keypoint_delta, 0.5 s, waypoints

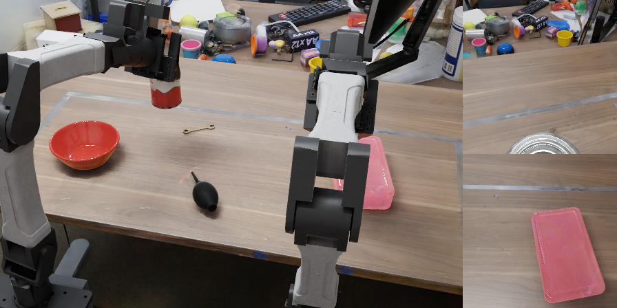R 200 674 959, 17 69 70, 98 -2 -21, 73. L -150 669 1183, 39 44 81, 90 -1 -43, 64. Camera 896, 0 60 80, 100 0 0

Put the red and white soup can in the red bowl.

R500500500496501501504500499 L365530478395502551459501487
